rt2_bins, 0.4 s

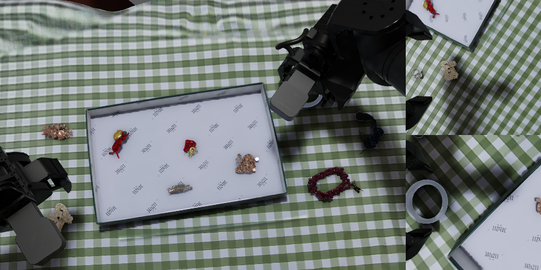R 517 -196 11, 0 0 -100, 64 77 0, 85. L 306 281 107, -7 -4 -100, -55 83 0, 91. Camera 158 27 904, 30 -2 -95, -6 -100 0

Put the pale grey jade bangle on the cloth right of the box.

0 127 128 162 128 128 128 47 165 131 147 127 127 128 0
